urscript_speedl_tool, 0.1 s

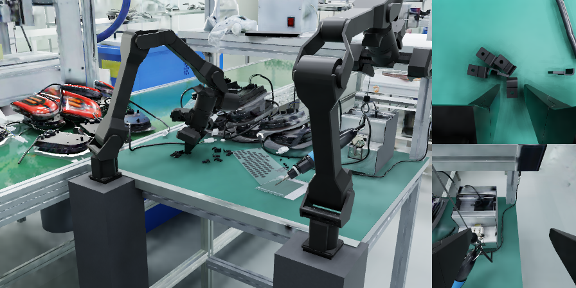R 414 198 1084, 46 62 63, 81 0 -59, 85. L -82 474 1343, -32 94 11, 27 -2 96, 25. Camera 489, 0 32 95, 100 0 0

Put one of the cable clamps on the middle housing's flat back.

speedl(in_tool([0.000, 0.000, 0.000, 0.00, 0.00, 0.00]), a=5) # right
rq_move(2) # right
speedl(in_tool([0.005, -0.001, -0.009, 0.00, 0.00, 0.00]), a=5) # left
rq_move(180) # left
